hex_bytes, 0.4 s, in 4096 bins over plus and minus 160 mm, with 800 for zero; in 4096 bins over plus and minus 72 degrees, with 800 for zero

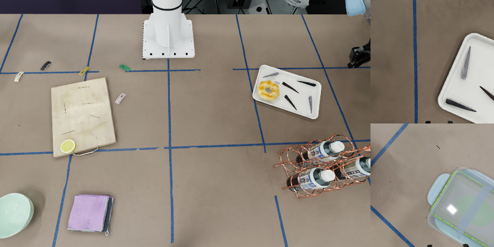R -951 639 423, 3 100 3, -74 0 67, 41. L 692 604 538, 3 100 6, -100 4 -3, 24. Camera 810, 4 91 41, 100 -4 0

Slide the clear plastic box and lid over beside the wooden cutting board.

84193F9FD806829A608BC61FC8A8957E88337EABA0
